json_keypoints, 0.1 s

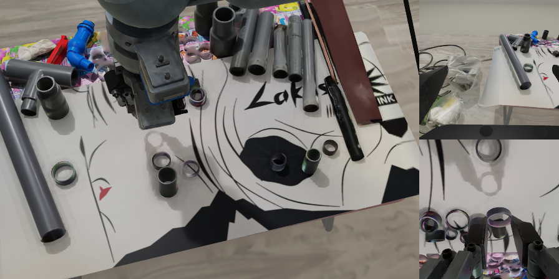R 608 0 54, 17 3 -99, 26 96 7, 25. L 415 320 217, 91 -28 -30, -29 -96 2, 101. Camera 221 154 705, 39 -27 -88, -57 -82 0
{"right": {"points": [587.9, -3.2, 172.7, 602.0, -21.4, 52.9, 613.7, 21.6, 56.1]}, "left": {"points": [305.7, 353.7, 252.2, 398.0, 262.2, 217.5, 432.7, 378.5, 215.6]}}

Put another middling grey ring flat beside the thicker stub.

{"right": {"points": [523.8, 41.7, 156.4, 552.7, 23.2, 39.7, 552.4, 63.8, 40.2]}}
